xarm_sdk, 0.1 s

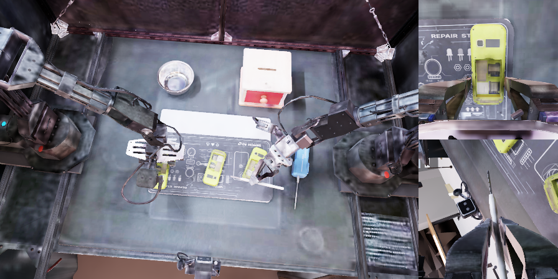R -96 -116 91, -50 67 -55, 33 -44 -84, 7. L -48 149 32, -14 -2 -99, 2 100 -2, 46. Camera -293 4 865, 37 1 -93, 7 -100 2
right.set_servo_cartesian([-95.8, -115.7, 91.4, -123.3, 0.0, 36.8])
right.set_gripper_position(91)
left.set_servo_cartesian([-47.6, 149.4, 32.3, -179.0, -7.8, 179.0])
left.set_gripper_position(615)

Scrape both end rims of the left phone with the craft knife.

right.set_servo_cartesian([-96.0, -115.9, 91.7, -123.2, -0.1, 36.9])
right.set_gripper_position(0)
left.set_servo_cartesian([-44.0, 154.8, 25.4, -180.1, -7.8, 180.1])
left.set_gripper_position(9)
